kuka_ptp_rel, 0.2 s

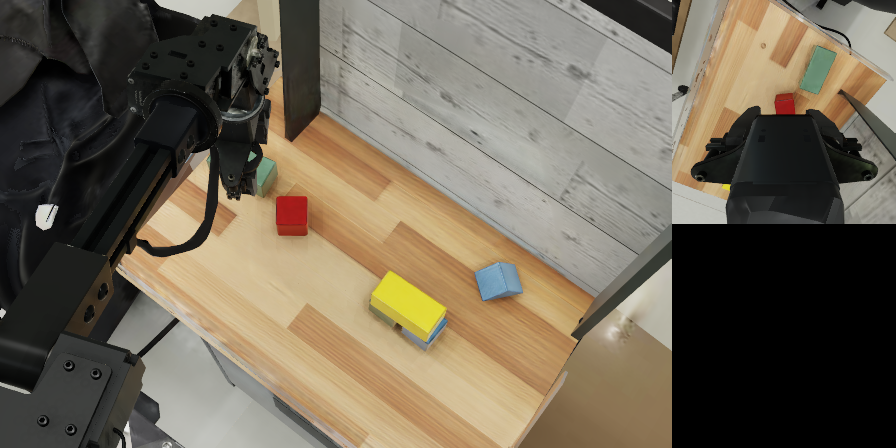R joints 19 7 15 1 69 -100, 292 100 133, -2 0 -100, 89 46 -2, 42. Camera 86 -132 764, 29 21 -93, 58 -82 0

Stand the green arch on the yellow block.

PTP_REL {A1 3.06, A2 1.70, A3 -4.76, A4 0.12, A5 2.87, A6 6.64}
GRIP(42.7)
